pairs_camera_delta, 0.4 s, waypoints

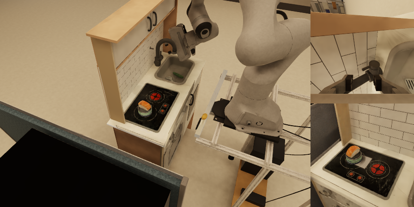R 76 -319 1226, -92 32 21, 39 78 49, 38. Camera 825, 0 -69 -73

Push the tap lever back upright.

position x=+48 y=-5 z=-15 rotation rx=+0.2 ry=+0.0 rz=-0.1 grip=+40
